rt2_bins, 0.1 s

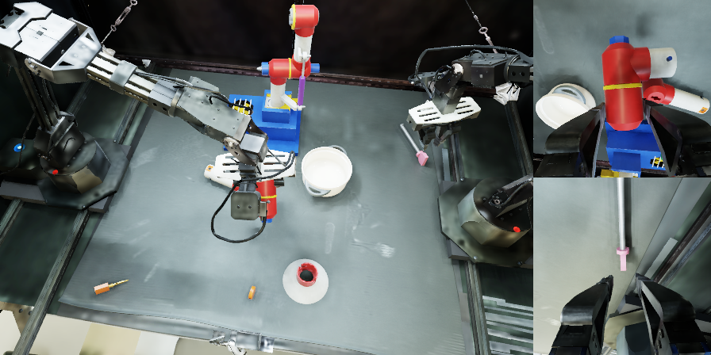R 167 -350 72, -4 -3 -100, 37 -93 1, 25. L -24 15 115, 14 -15 -98, -5 99 -16, 42. Camera -426 -59 777, 53 9 -84, 15 -99 -2

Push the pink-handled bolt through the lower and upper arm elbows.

0 128 128 128 128 128 128 147 123 124 119 127 127 120 255
